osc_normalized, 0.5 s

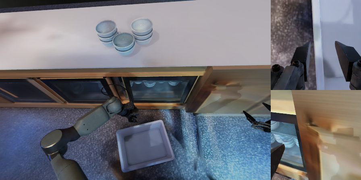R 419 -450 678, 89 38 -25, 39 -92 0, 101. L 467 121 279, -1 -38 -93, -97 -22 10, 33. Camera 151 15 1329, 48 11 -87, 5 -99 -9

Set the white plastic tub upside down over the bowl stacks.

[0.000, 0.000, 0.000, 0.000, 0.000, 0.000, -1.00, 0.012, -0.054, -0.235, 0.252, 0.140, -0.027, 0.34]
